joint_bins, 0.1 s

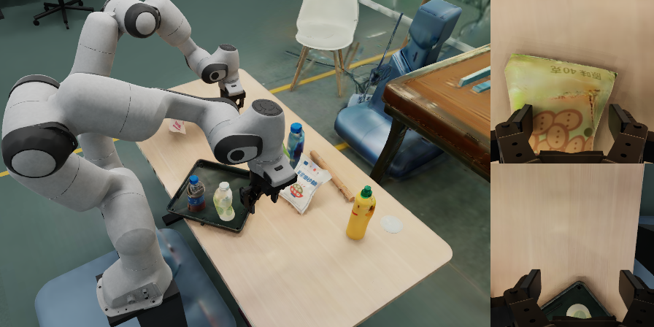R joints -4 -33 -10 -155 -6 122 32, 345 -334 270, 0 0 -100, -100 -8 0, 66. L joints 21 31 -10 -118 11 148 52, 574 360 37, -2 1 -100, -100 7 2, 62. Camera -35 -959 1121, 33 64 -69, 88 -47 0

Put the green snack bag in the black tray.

128 128 128 128 128 128 128 197 122 126 132 125 124 129 106 187
